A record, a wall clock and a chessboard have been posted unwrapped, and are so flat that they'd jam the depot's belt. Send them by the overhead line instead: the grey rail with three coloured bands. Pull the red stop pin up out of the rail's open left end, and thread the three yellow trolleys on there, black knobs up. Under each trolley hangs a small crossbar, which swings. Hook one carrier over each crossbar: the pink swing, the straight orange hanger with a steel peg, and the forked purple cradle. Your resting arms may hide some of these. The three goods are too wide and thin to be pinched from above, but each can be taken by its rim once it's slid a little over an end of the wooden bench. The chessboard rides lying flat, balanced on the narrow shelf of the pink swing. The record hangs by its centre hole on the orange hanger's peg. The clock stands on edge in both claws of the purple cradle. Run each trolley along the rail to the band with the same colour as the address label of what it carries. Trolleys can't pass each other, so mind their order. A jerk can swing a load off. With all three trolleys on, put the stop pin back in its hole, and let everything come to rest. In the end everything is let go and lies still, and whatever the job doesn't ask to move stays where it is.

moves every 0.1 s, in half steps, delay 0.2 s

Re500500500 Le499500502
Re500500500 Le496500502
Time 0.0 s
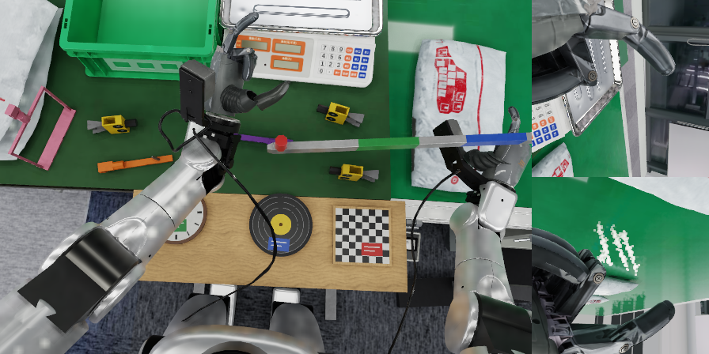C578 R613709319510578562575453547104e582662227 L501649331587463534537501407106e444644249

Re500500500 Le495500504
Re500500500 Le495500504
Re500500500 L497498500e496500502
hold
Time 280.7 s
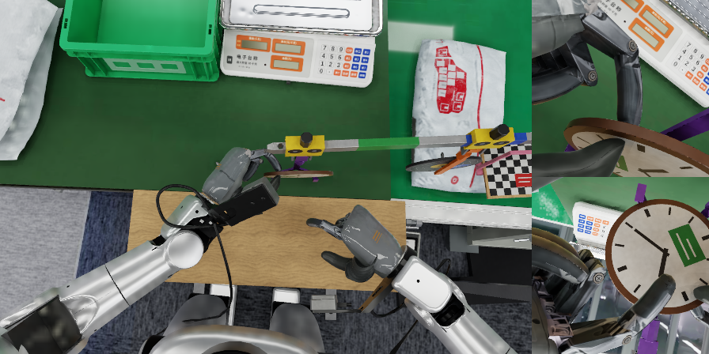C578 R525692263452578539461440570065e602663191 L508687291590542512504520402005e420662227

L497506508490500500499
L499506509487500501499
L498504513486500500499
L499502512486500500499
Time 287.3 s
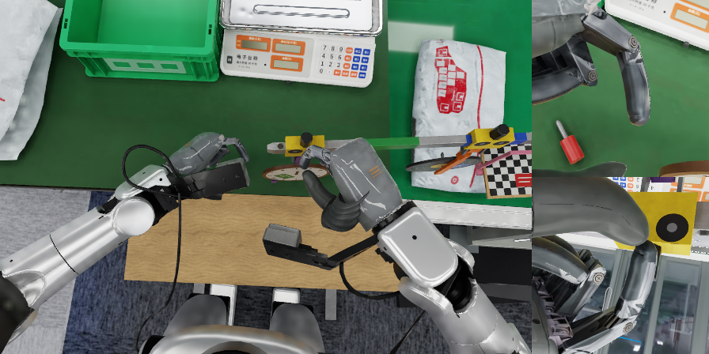C578 R513644284463584538488455588001e583667216 L491692295573567491482506402024e402657237

R472494556493516503496e418500525 L482528504507518527505
R472494536494508505500 L484516508507510517500
R488514516 L483516510507512517505
R500540510 L479528505509518526505
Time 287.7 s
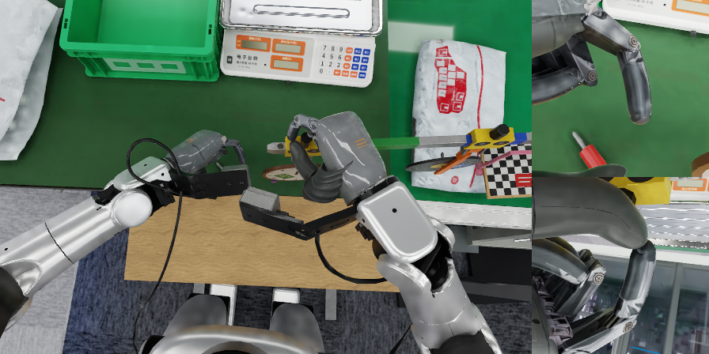C578 R509640292465585539496457590000e571667222 L488696295562577487472507404026e401654241

R504536505 L476530510511522530507
R502518501e490506486 L477528511511522530506
Re483506490 L477528511511520530506
L479526509511520530505
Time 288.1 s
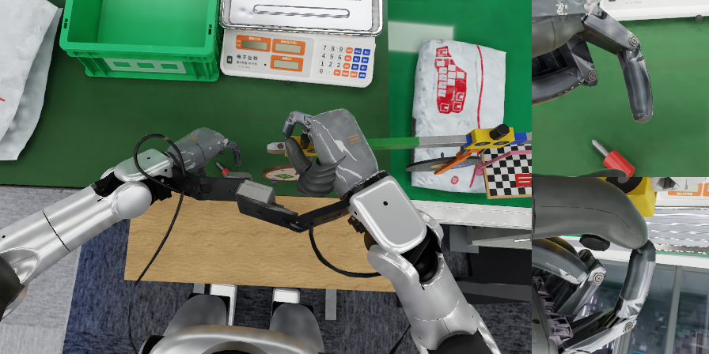C578 R508644294464585539497457590000e570667221 L485702295545588485458506410031e401651246

L483528507511522530506
L484526508511522530505
L485524507509520526505
L488518506507518522500
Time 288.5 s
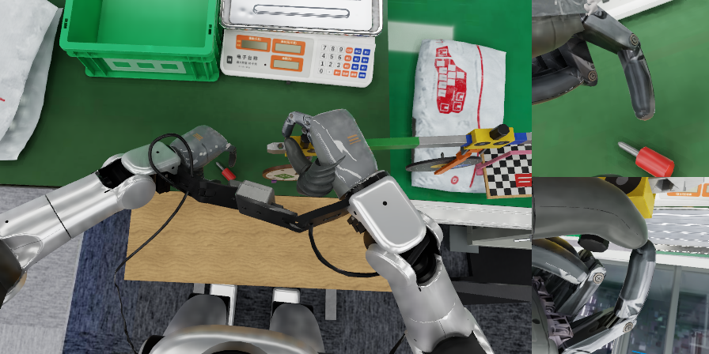C578 R508644294464585538497458591000e569668220 L480709296522597486443501418035e403648251

L491516506506514519500e519504501
L497506505505508511500e513510492
L499510494501506506500
L495512497501508508500
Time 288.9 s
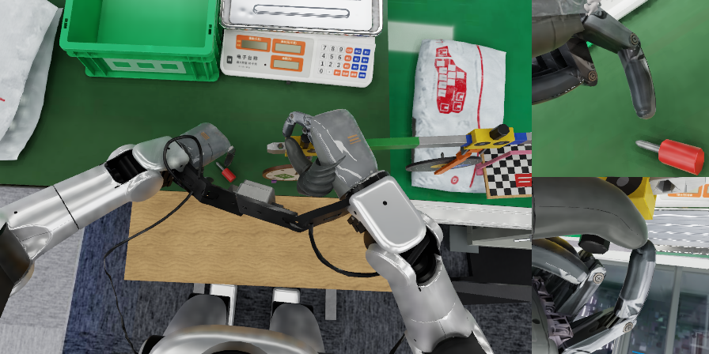C578 R508645294464585538497458591000e569668220 L477713298506599490435496424037e406646253

L494512501503508510500
L495508504503508510500
L494510501503508510500e512506497
L495508504503506510500e513508492
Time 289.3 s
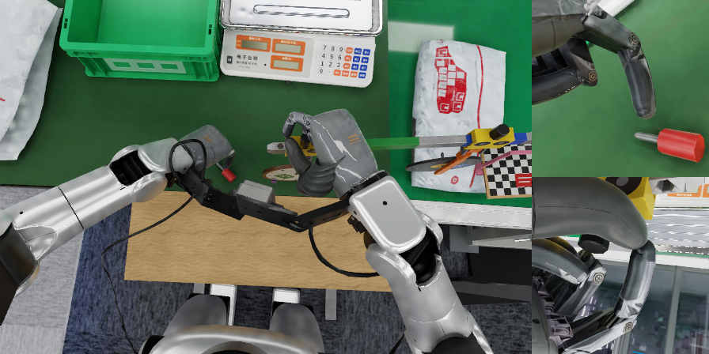C578 R508645294464585538497458591000e568668220 L476715297499600492431493428037e408646253

L501508496
L501504496
hold
hold
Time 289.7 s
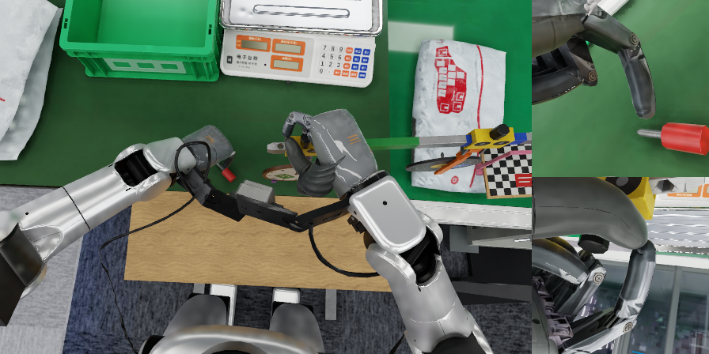C578 R508645294464585538497458591000e569668220 L475716298494600493429491430037e410647253

hold
R503500500
R508500499501500498500
R516500499
R522500501
R532500500
R539500501
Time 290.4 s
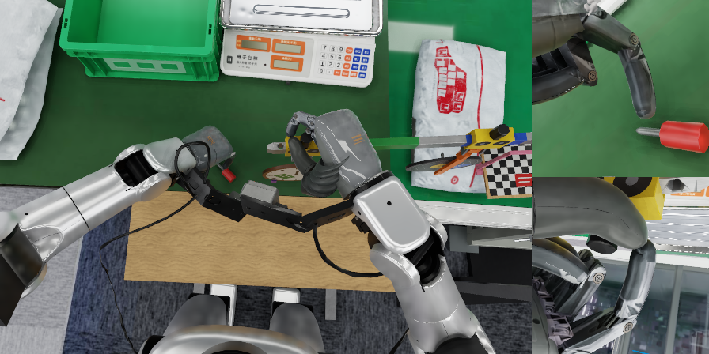C578 R510645294464585539497458590000e570668220 L475716298494600493429491430037e410647253

R548502502
R555502502
R562502503
R566500503
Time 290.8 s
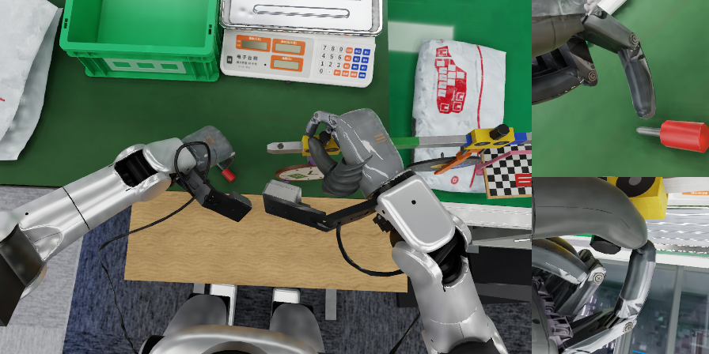C578 R517645294464585538496458590000e576668218 L475716298494600493429491430037e410647253

R564500504
R559500503
R550502502
R543502501
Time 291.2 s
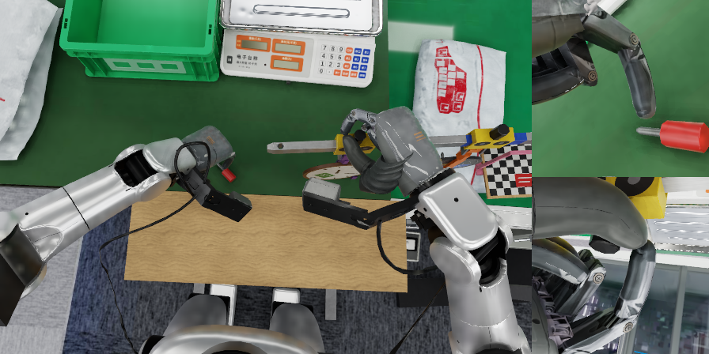C578 R530645295464585538496458591000e584667216 L475716298494600493429491430037e410647253

R534502500
R529502501
R519500501
R513500502
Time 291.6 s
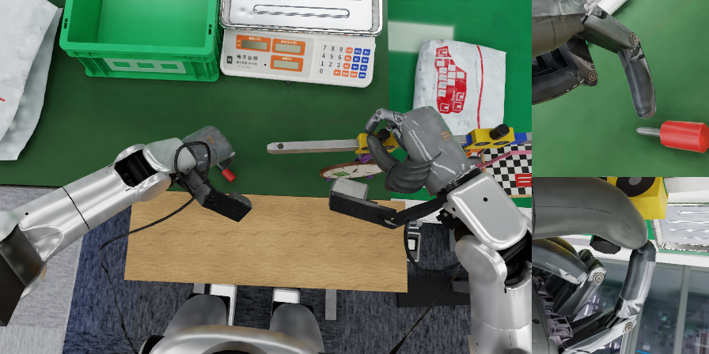C578 R537645295464585539496457590000e589666214 L475716298494600493429491430037e410647253

R507500500
R504500501
R493490500
R486480500
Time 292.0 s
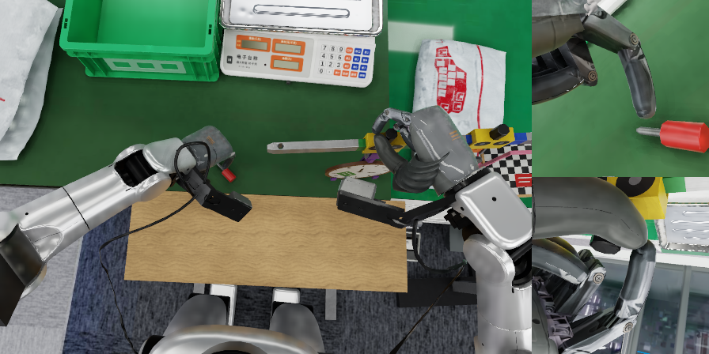C578 R539645295464585539496457590000e590665214 L475716298494600493429491430037e410647253

R479454488
R479438475
R487452483
R495478497
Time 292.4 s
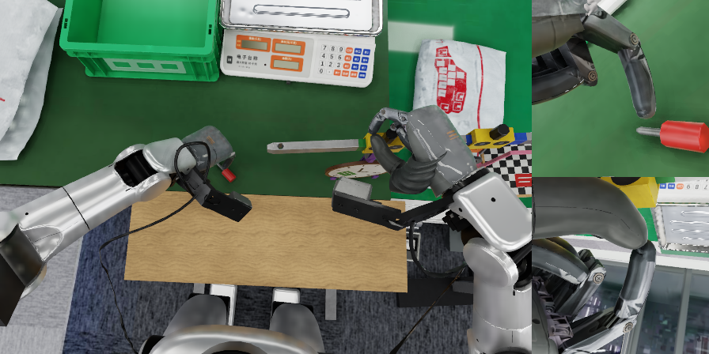C578 R537640293465586537496459591000e588665216 L475716298494600493429491430037e410647253

R500496500
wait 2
L519508501500502500495
L532514503500502500495
L543512501
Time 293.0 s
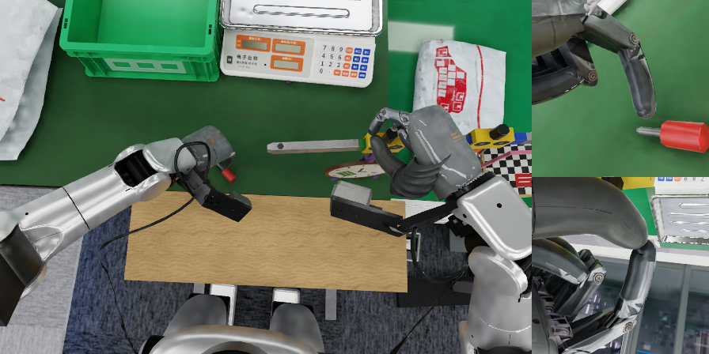C578 R536636292465585538496458591000e586665219 L475717298494600493429491430037e410647253

L529504501
L518508498
L510514500
L511514498
